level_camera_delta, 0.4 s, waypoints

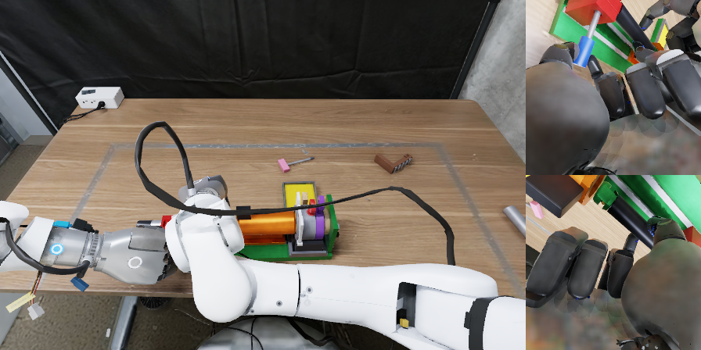R -138 552 356, 12 99 4, 0 4 -100, 18, tips -54 -151 226, -52 -177 225, -27 -140 130, -8 -146 121, 9 -152 116. L -217 560 283, -1 74 67, 100 0 1, 14, tips -56 159 215, -57 183 216, -28 152 127, -8 158 118, 9 162 111. Camera 642, -1 74 67, 100 2 0

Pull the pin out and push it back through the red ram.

R499500501501500500483t500501500i500500500 L500500500500500500491i500501500m500500500r500500500
